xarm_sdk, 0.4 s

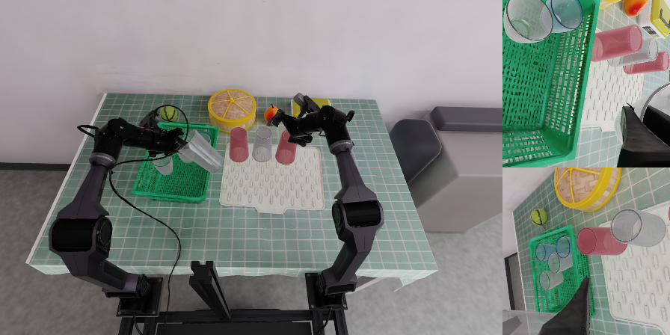R 448 -158 259, 48 49 -73, -16 -76 -62, 94. L 388 161 253, 39 -59 -71, 9 -74 66, 13. Camera -147 -25 926, 56 -4 -83, -3 -100 3
right.set_servo_cartesian([447.8, -158.3, 258.7, -139.3, -16.8, -26.1])
right.set_gripper_position(804)
left.set_servo_cartesian([388.4, 161.0, 253.2, 136.9, -13.7, 19.0])
left.set_gripper_position(108)

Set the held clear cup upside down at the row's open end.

right.set_servo_cartesian([418.2, -130.0, 288.0, -126.3, -0.8, -34.8])
right.set_gripper_position(813)
left.set_servo_cartesian([393.1, 111.4, 270.0, 123.9, 2.3, 28.8])
left.set_gripper_position(0)
